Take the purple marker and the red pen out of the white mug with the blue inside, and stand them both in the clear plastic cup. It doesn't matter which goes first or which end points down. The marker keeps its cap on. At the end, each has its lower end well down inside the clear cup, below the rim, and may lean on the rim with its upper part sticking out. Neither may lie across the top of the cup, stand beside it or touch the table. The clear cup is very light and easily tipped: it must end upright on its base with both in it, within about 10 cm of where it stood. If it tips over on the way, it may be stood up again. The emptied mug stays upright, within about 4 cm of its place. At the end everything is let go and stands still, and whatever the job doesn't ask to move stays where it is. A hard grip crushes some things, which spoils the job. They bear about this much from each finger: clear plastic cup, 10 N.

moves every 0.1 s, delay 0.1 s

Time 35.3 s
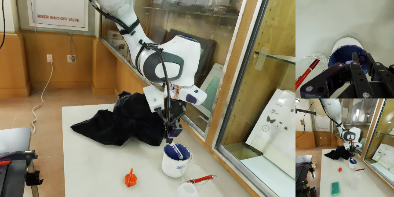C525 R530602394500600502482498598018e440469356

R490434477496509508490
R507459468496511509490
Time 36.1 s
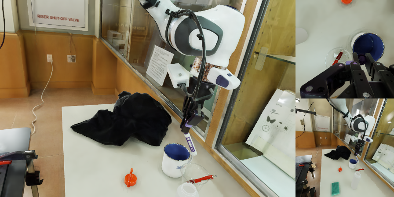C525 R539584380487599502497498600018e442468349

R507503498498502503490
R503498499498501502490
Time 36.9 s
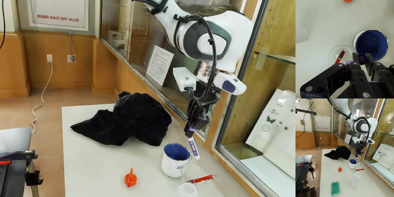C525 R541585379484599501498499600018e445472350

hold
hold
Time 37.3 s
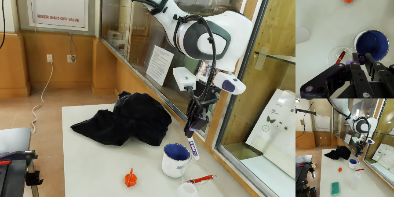C525 R541586379484599500498500600018e445472350

hold
hold
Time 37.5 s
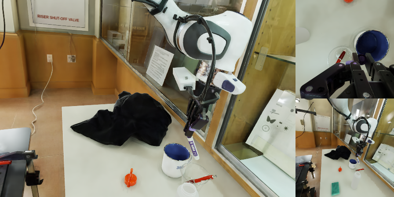C525 R541586379484599500498500600018e445472351

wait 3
R500506500
R499512499500500498490
R499528499500500496490
R499542498500500493490
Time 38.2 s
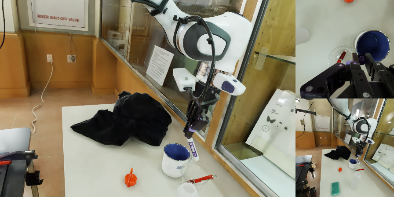C525 R541587379484599499498500600018e445473351

R498552497501500494490
R496554495501500496490
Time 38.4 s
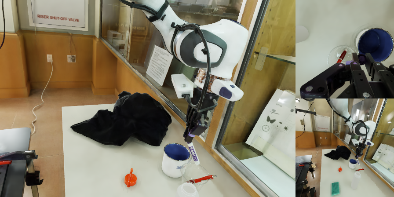C525 R542592378487599499499501600018e446474351

R496546494
R498536495
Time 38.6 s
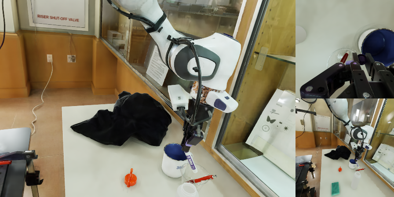C525 R541601377488599499499501600018e448476352

R500525496
R500517497502499498490
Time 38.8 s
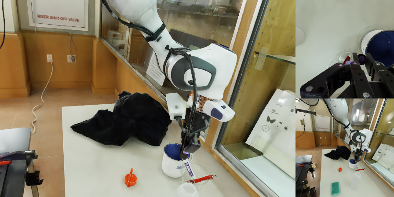C525 R541606376488599498500502600018e449479353

R500512498502498498490
R500509499502498498490
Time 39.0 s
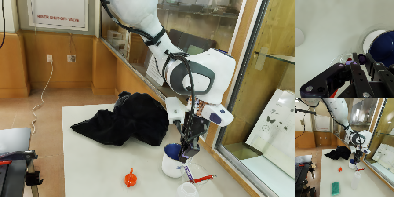C525 R541609376488599498500502600018e450480353

R500506499503498498490
R500504500503498498490
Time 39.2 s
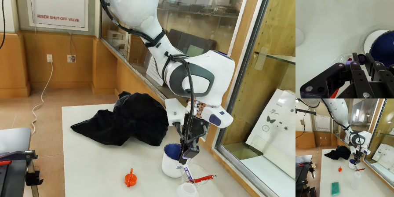C525 R541610376488599498500502600018e450481353

R500502500503498499490
R499502500503498499490
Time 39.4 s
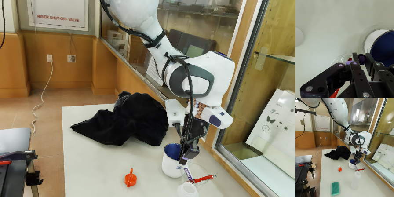C525 R541610375489599498501502600018e450481353

R499502501503498499490
R499502501502498499490
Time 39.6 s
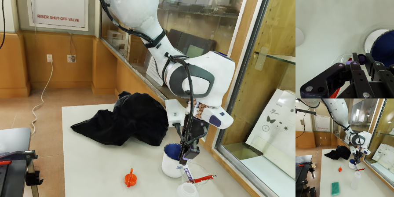C525 R541610375489599498501502600018e450481353

R498502501502498499490
R497501501
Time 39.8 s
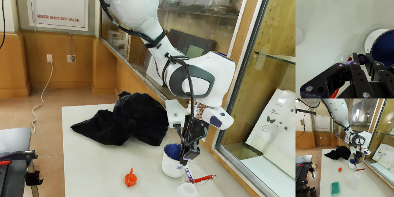C525 R541611375489599499500501600018e450481353

R497500501
R498498501
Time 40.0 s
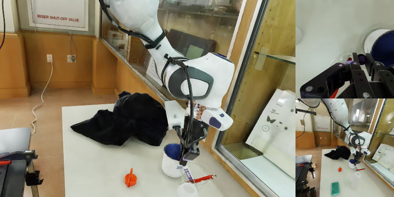C525 R541611375490599499499501600018e451481353

R498498500
R498498500
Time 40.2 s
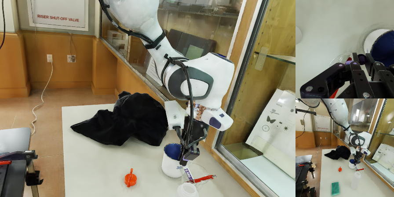C525 R541611375490599500499500600018e451481353

R498498500
R498498500
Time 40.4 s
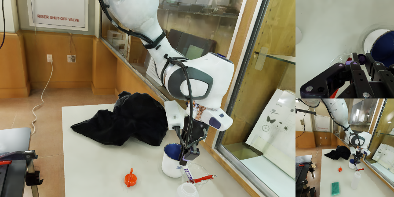C525 R541611375490599500499500600018e451481352

R499498500
hold
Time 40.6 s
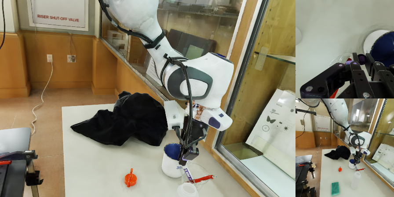C525 R541611376490599500499500600018e450480352

hold
hold
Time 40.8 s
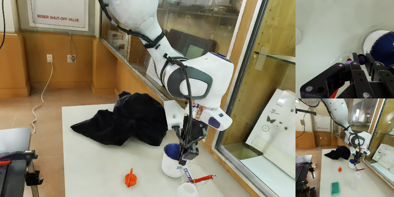C525 R541611376490599500499500600018e450480352

hold
hold
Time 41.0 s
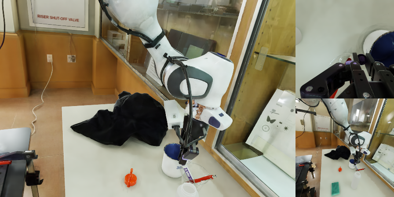C525 R541611376490599500499500600018e450480352

hold
R500500499500500500519
R500500499500500500519
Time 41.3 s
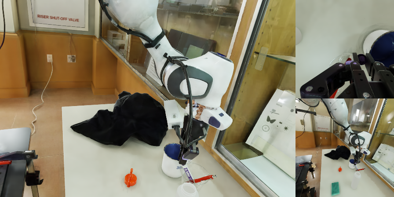C525 R541611376490599500499500600018e450480352

R500500499500500500519
R500500500500500500511
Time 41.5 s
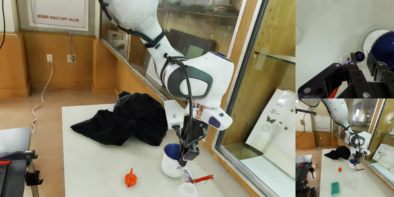C525 R541611375490599500499500600029e450480352

hold
hold
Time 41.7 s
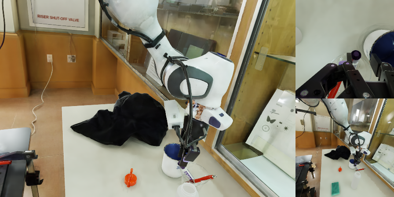C525 R541611375490599500499500600037e450480352

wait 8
R499492500
R499483500
R499466500
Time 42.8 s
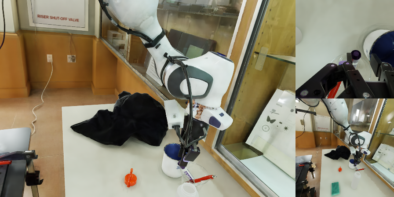C525 R541610376490600500499500600037e450480352

R498451499
R496446498
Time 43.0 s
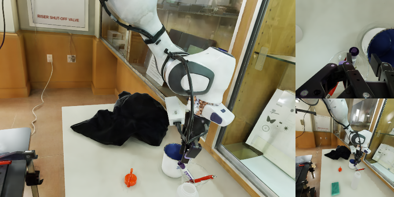C525 R542606376491600501499499600037e449478352

R495446496
R495459494
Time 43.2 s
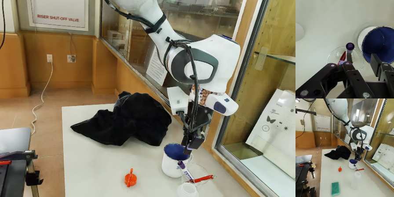C525 R542598377491600503499497600037e447474350

R495472492496500501500
R495487492496500501500
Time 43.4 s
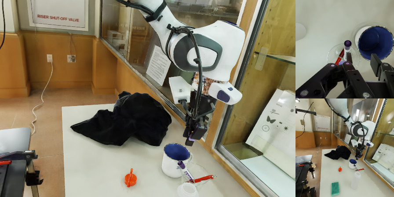C525 R542590377491600504499496600037e444470349

R496496492496500501500
R497501493496500501500
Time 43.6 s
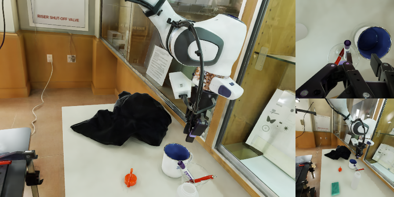C525 R541588377491599504499496600037e443469349

R498501493496500501500
R499500493496500501500
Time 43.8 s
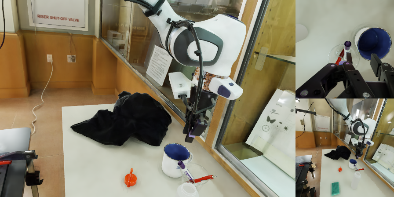C525 R541588377490599504499496600037e443469349

R500500494496500501500
R500500495496500500500
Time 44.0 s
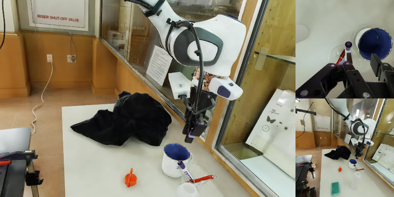C525 R541588376490599503498497600037e443469349

R501500497
hold
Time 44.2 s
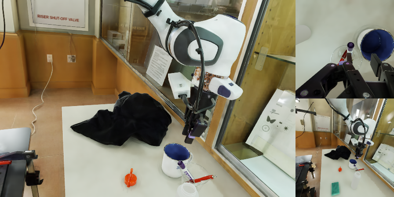C525 R540588376490599501498499600037e443469349

hold
hold
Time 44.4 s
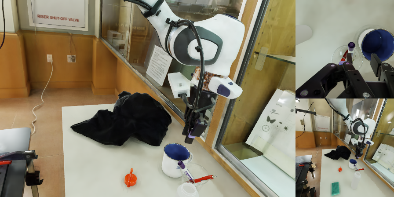C525 R540588375490599500498500600037e443469349

hold
hold
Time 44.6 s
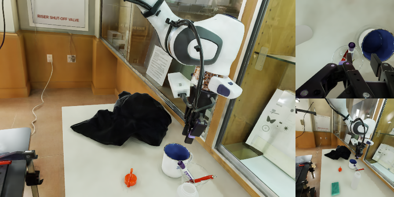C525 R540588375490599500498500600037e443469350

hold
hold
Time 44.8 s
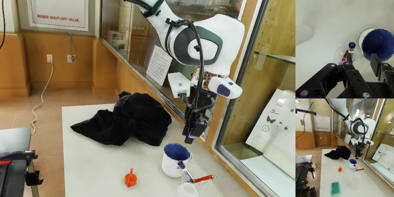C525 R540588375490599500499500600037e443469349

hold
hold
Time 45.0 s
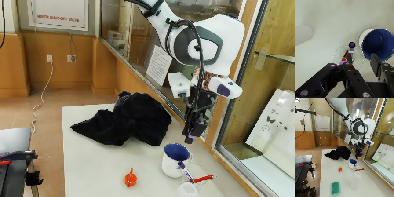C525 R540588375490600500499500600037e443469349

hold
hold
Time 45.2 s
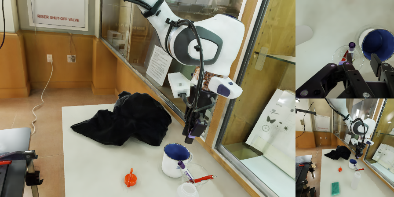C525 R540588375490600500499500600037e443469349

hold
hold
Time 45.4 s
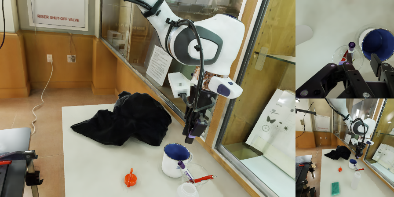C525 R540588375490600500499500600037e443469349

hold
hold
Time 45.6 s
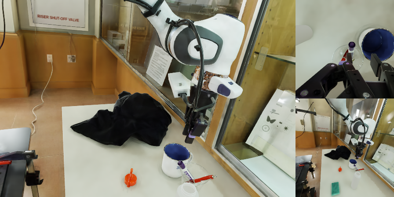C525 R540588375490600500499500600037e443469349

hold
hold
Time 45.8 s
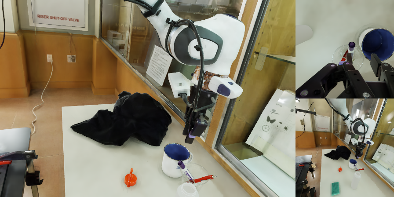C525 R541588375490600500499500600037e443469350

done
